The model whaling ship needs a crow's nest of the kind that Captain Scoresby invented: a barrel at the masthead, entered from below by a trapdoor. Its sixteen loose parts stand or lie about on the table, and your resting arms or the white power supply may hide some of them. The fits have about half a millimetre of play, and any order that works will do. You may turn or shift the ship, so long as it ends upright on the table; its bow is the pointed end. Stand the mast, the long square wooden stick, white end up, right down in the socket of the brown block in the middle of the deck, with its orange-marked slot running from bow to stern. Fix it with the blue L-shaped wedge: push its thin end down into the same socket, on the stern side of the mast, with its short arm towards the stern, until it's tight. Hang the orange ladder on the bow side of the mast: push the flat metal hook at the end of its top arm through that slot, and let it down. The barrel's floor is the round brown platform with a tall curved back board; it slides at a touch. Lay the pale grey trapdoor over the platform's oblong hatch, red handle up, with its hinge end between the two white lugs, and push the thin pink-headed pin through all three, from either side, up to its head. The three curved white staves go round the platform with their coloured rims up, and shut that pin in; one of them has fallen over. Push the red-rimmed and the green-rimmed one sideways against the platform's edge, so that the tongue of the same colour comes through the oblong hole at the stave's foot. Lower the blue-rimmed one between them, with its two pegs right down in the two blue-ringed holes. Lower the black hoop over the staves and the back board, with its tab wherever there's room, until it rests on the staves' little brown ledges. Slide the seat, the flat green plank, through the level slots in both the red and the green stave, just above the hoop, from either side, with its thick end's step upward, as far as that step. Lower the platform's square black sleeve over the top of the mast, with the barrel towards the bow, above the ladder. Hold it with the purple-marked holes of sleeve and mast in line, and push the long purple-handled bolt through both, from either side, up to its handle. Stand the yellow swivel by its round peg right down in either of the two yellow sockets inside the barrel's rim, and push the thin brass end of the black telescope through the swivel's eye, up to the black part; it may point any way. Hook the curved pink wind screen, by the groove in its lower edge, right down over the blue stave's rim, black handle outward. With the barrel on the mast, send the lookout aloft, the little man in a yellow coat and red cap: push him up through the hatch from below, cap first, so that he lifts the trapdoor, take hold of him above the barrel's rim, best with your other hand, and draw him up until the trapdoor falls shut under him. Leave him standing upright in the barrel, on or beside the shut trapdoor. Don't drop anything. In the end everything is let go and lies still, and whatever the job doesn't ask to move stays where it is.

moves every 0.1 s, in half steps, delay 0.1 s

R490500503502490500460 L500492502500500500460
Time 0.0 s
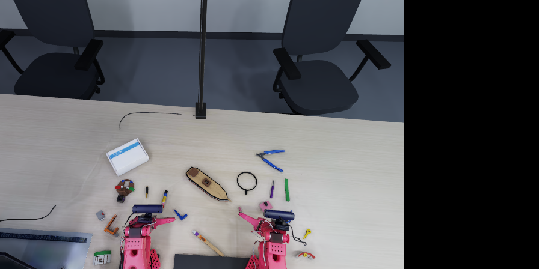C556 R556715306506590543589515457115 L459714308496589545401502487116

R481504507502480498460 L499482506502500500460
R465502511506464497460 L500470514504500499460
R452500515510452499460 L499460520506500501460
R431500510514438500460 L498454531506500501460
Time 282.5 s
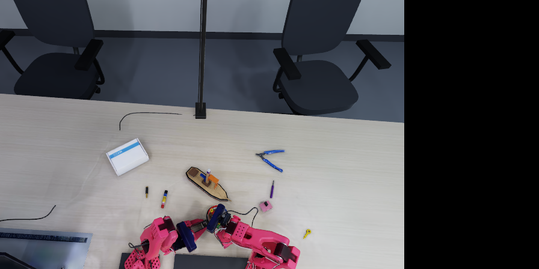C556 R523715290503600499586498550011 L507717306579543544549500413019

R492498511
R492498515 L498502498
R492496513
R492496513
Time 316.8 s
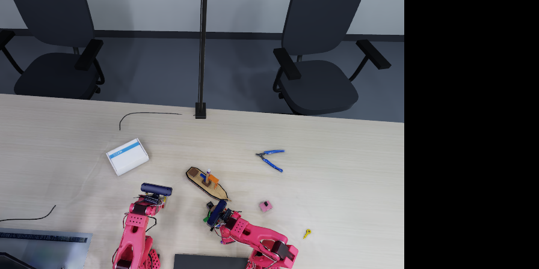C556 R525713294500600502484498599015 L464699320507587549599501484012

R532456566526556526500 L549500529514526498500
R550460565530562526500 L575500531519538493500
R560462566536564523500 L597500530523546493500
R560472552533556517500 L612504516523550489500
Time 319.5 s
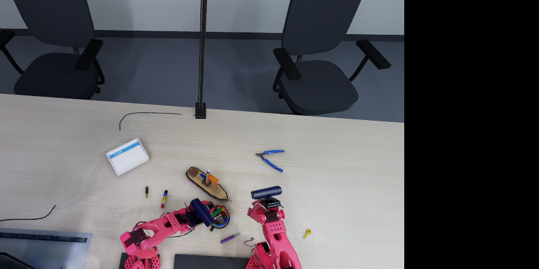C556 R544700314492589545555466576015 L511707317565560548558502419018

L508512499
L511512506
L512506512
L510502515501496496500
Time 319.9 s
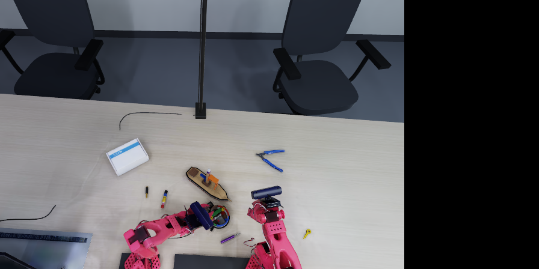C556 R544700314492589545555466576015 L512711317564561547558502418018

L508500513
L508498511
L509498509
L505496509
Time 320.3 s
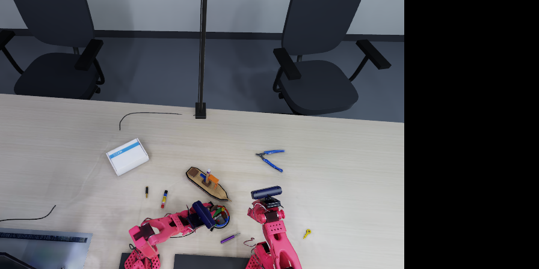C556 R544700314492589545555466576015 L513712318564560547558502418018

L501494510502496498500
L499494510
L498496512
L499496510
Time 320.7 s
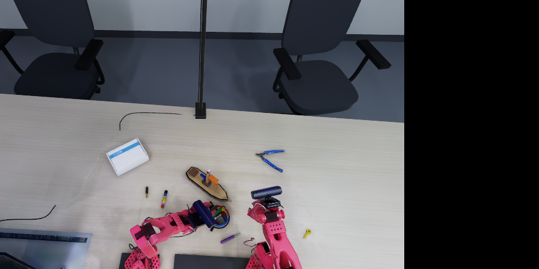C556 R544700314492589545555466576015 L513712319564560548559502419018

L501496506
L501494506
L501494506
L501494506
L501496504
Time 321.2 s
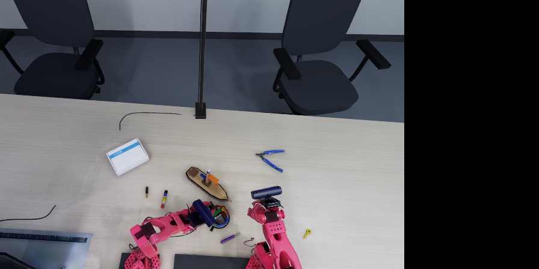C556 R544700314492589545555466576015 L513712320564560548559502419018

hold
hold
L500498502500500500483
L502498500500500500483
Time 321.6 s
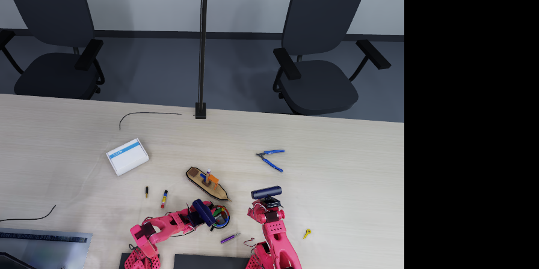C556 R544700314492589545555466576015 L513711320564559549560502420009

L500500500500500500492
hold
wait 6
L502488500500498498497
L502478502499498496497
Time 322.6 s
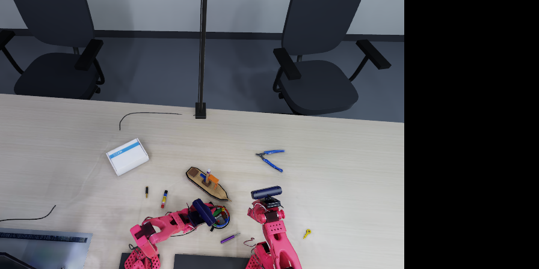C556 R544700314492589545555466576015 L513711320564560549560502420004

L505464503
L507452503503500493497
L507442505503500493497
L507438507
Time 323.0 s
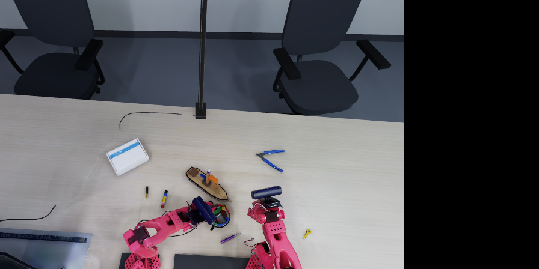C556 R544700314492589545555466576015 L513704320563561548560502420004

L510430515503496493497
L511426521503496493497
L510430529501492496498
L511432535501490496497
